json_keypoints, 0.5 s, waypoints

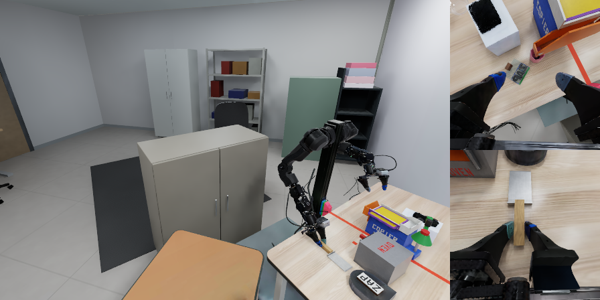R 212 -278 16, 75 -10 -66, -13 -99 0, 18. L 217 209 150, 58 -28 -76, -44 -90 -1, 94. Camera 590 -1112 843, -76 52 -39, 56 83 0
{"right": {"points": [122.4, -265.6, 94.5, 214.8, -258.8, 15.9, 209.8, -296.4, 16.0]}, "left": {"points": [147.3, 242.2, 241.8, 192.2, 157.8, 149.6, 242.3, 259.8, 150.7]}}

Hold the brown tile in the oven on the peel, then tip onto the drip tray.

{"right": {"points": [121.2, -265.3, 93.4, 214.9, -244.6, 14.6, 207.0, -308.3, 14.6]}, "left": {"points": [147.3, 242.2, 241.8, 192.0, 157.5, 149.5, 242.5, 260.3, 150.7]}}
